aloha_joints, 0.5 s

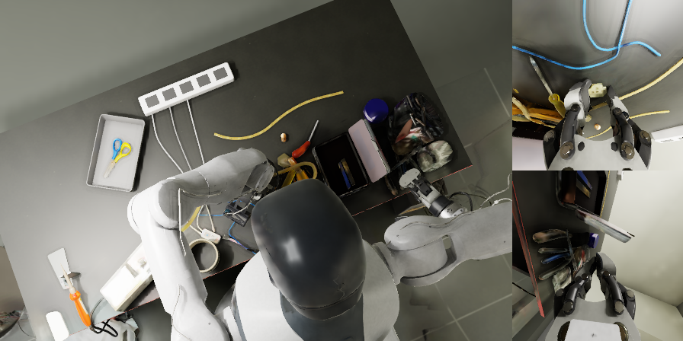R joints -55 17 -27 -119 -152 57 38, 181 -389 104, 89 28 -36, 30 22 93, 0. L joints -14 -92 43 -87 149 -20 41, 331 -2 12, -1 -1 -100, 80 60 -1, 26. Camera 48 104 1800, 18 -7 -98, -39 -92 0
[-0.247, -1.602, 0.750, -1.524, 2.603, -0.353, 0.718, 0.21, -0.969, 0.297, -0.477, -2.077, -2.653, 0.999, 0.667, 0.00]

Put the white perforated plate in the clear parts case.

[-0.278, -1.575, 0.746, -1.572, 2.600, -0.362, 0.719, 0.16, -0.969, 0.297, -0.477, -2.077, -2.653, 0.999, 0.667, 0.00]
